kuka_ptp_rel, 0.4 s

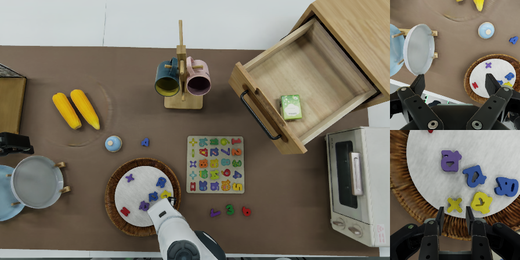R joints 25 6 30 -135 7 153 -28, 301 92 54, 6 25 -97, 98 -20 1, 36. L joints 1 -5 -2 -94 1 82 -19, 489 418 355, -10 1 -100, 35 -94 -4, 87. Camera 481 -15 859, 15 0 -99, 1 -100 0

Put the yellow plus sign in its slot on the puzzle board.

R: PTP_REL {A1 0.01, A2 0.96, A3 -0.04, A4 -0.32, A5 -0.75, A6 1.18, A7 0.43}
R: GRIP(36.0)
L: GRIP(87.6)
